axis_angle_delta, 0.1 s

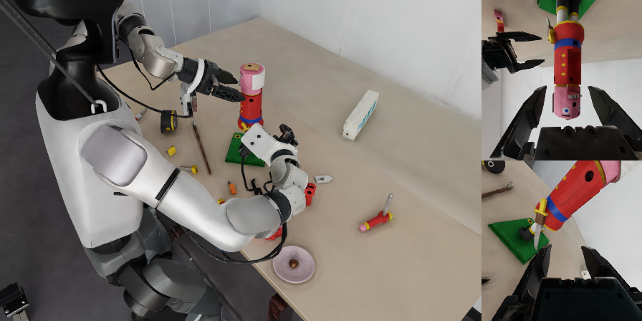R 354 -58 101, 49 85 -20, 63 -19 75, 49. L 310 30 192, 81 -29 -50, 34 94 0, 66. Camera -66 -547 624, 40 61 -69, 83 -56 0

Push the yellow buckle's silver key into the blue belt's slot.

right position: 0.0 0.0 0.0; rotation: -1.00 -0.02 0.05 0.1; gripper: 5.0
left position: -0.7 0.3 0.3; rotation: 0.20 0.23 0.95 0.7; gripper: 6.7
